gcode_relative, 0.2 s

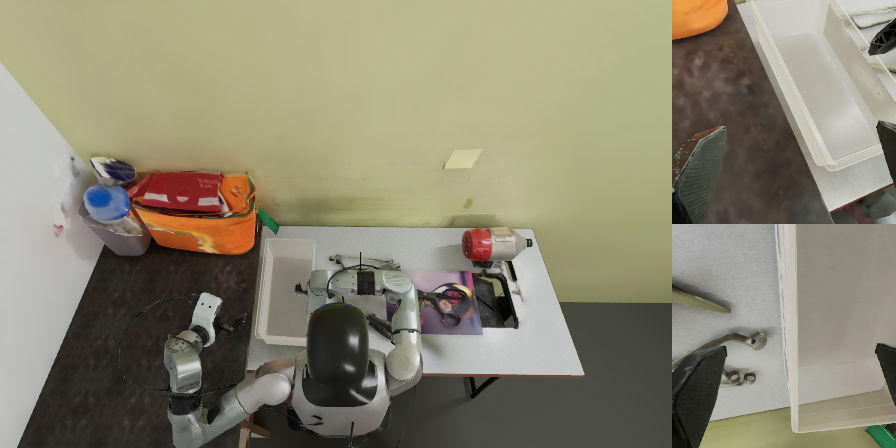R 253 72 148, 21 16 -96, 4 98 18, 82. L 161 280 255, 73 -33 -60, -37 -93 5, 82. Camera -152 21 1124, 56 -1 -83, 0 -100 1

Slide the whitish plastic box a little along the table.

T1 G91 G1 X4.5 Y-3.3 Z0.1 A-2.7 B-2.4 C1.2 S82.2
